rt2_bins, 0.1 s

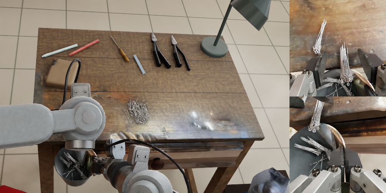R 574 104 -23, 55 49 -67, 42 -86 -29, 5. L 618 162 13, 48 14 -87, 28 -96 0, 46. Camera 2 -1 874, 69 2 -73, 19 -97 16

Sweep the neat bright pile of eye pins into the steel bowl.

0 128 128 128 128 128 128 255 128 128 129 128 128 128 140
